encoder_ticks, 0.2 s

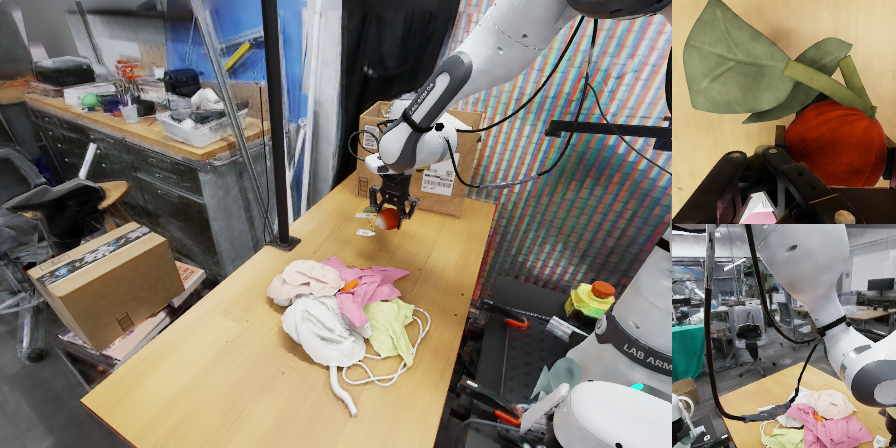R joints -21 25 -3 -125 6 153 -120, 516 -230 101, 3 0 -100, -100 1 -3, 61. Camera 260 536 609, 41 -73 -55, -86 -51 3
1805,2336,2020,623,2122,3784,688,61

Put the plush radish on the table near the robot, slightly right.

1816,2247,2004,572,2096,3730,706,21
